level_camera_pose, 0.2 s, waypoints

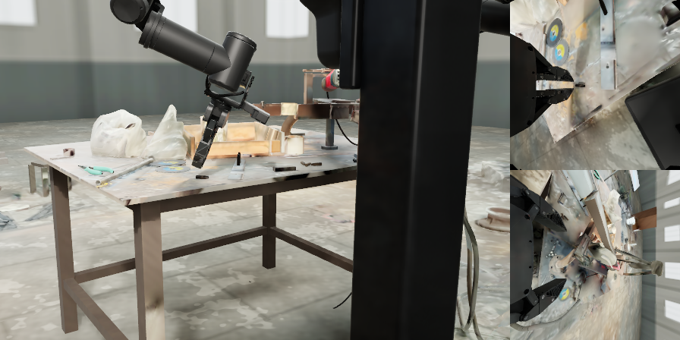R 401 34 1541, -54 56 63, 76 -1 65, 108. L -146 232 1287, -38 92 3, -7 0 -100, 19. Camera 277, 0 19 98, 100 0 0
R600508635446556563576499565108 L463558572462592503493500400019

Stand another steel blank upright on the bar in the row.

L463559571462593502495500400019
